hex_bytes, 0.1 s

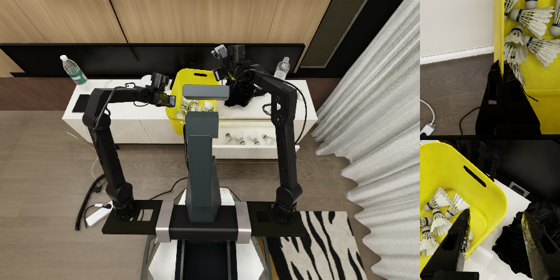R 39 652 732, -38 53 76, 85 -12 51, 53. L -200 770 633, 14 82 56, 99 -5 -16, 3. Camera 950, 0 88 48, 100 0 0

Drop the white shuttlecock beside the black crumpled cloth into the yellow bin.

7758727F083A7B2785783800800800800800800FFF
